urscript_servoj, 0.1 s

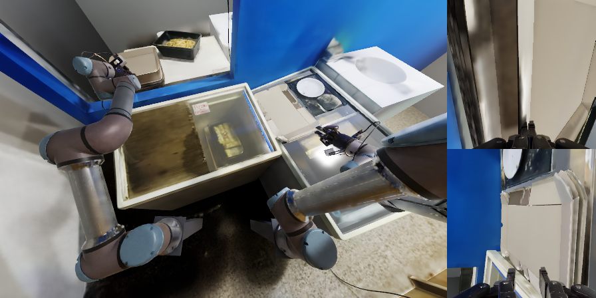R joints 29 -68 127 -155 -23 183, 555 -538 125, 82 41 -39, -32 -24 -92, 30. L joints 109 -26 34 -145 -112 88, 952 669 215, 77 -13 -62, 64 26 73, 3. Camera 99 15 749, 46 2 -89, 2 -100 -1
servoj([0.4996, -1.1810, 2.2201, -2.7077, -0.4071, 3.1879]) # right
rq_move(167) # right
servoj([1.9050, -0.4623, 0.5894, -2.5294, -1.9519, 1.5369]) # left
rq_move(246) # left

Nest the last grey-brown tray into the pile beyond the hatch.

servoj([1.9045, -0.4578, 0.6096, -2.5575, -1.9447, 1.5300]) # left
rq_move(255) # left
